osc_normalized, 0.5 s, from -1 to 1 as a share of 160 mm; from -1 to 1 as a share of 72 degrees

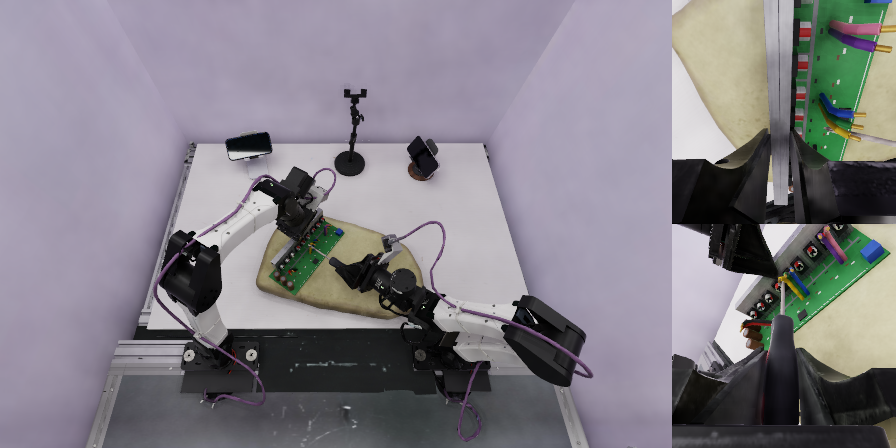R 199 -23 135, 69 70 -18, 41 -57 -71, 26. L 309 113 112, 25 -17 -95, -57 -82 0, 16. Camera -157 3 970, 51 0 -86, 0 -100 0

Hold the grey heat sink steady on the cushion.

[0.016, 0.023, -0.009, -0.005, -0.002, -0.004, 1.00, 0.000, 0.000, 0.000, 0.000, 0.000, 0.000, 1.00]
